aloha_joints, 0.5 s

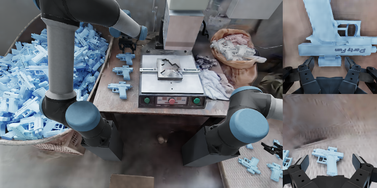R joints -296 -20 106 -145 -48 -131, 87 -826 202, 77 6 -63, 6 -100 -2, 85. L joints -199 -55 93 -128 -90 161, 656 237 511, -2 1 -100, -1 100 1, 62. Camera -210 71 1169, 57 4 -82, 7 -100 0
[-3.472, -0.954, 1.631, -2.230, -1.569, 2.802, 0.73, -5.168, -0.342, 1.843, -2.528, -0.838, -2.286, 1.00]

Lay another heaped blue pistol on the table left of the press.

[-3.484, -1.164, 1.579, -1.975, -1.570, 2.790, 1.00, -5.168, -0.342, 1.843, -2.528, -0.838, -2.286, 1.00]
